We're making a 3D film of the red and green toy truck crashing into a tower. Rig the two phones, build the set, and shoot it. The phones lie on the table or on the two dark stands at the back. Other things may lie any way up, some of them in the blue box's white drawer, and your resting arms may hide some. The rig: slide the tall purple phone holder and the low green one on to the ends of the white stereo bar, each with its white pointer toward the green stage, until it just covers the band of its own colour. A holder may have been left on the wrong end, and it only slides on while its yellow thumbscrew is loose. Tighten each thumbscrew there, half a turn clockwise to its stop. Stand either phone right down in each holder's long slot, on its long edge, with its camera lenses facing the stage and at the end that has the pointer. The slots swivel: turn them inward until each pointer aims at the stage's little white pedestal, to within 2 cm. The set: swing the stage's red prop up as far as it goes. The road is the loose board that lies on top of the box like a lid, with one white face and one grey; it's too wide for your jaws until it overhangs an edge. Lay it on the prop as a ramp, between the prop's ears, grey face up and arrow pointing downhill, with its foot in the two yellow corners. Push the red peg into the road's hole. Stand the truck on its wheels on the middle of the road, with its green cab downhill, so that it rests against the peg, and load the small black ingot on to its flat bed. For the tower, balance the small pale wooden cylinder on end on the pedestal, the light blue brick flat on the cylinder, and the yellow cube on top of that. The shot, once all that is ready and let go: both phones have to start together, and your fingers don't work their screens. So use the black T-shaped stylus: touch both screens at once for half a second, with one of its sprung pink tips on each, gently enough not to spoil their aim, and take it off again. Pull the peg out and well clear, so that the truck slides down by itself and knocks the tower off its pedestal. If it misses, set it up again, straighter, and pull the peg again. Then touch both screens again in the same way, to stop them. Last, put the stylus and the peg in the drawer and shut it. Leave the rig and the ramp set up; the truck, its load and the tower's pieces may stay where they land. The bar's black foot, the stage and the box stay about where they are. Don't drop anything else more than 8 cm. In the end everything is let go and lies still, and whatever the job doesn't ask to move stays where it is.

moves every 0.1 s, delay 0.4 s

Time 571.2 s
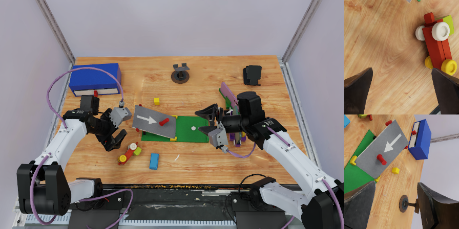C559 R520682352406533510476416549059 L440717355539588527556501417082

L501459487508475514500
L506457492513474513500
L510458496517472512500
L516477495518473510500
L519491494519473509500
L515508494517476508500
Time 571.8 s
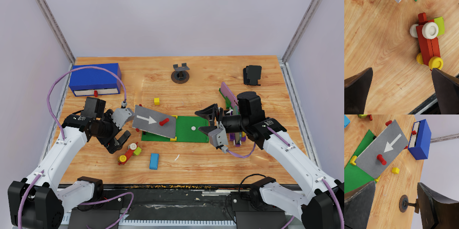C559 R520682352406533510476416549059 L445706350526588540566514426082

L509519496514478507500
L503522500512480507500
L502512505512483504500
L502510506511487504500
L500508505510490504500
